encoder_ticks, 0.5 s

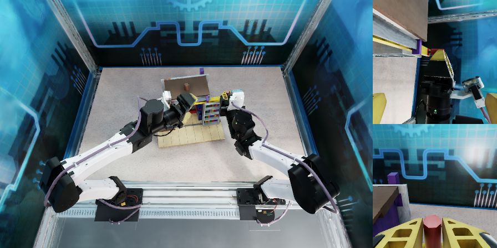R joints 31 72 29 44 24 -1, 366 -160 258, 99 14 3, 14 -99 1, 14. L joints -45 71 51 6 7 -83, 280 -10 290, 59 -77 -24, 7 -25 97, 91. Camera -152 -7 942, 48 2 -88, 0 -100 -2
2403,2870,2382,2554,2319,2040,14,1532,2857,2632,2114,2122,1104,91

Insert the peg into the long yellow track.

2402,2887,2365,2588,2318,2039,0,1532,2857,2632,2114,2122,1104,92
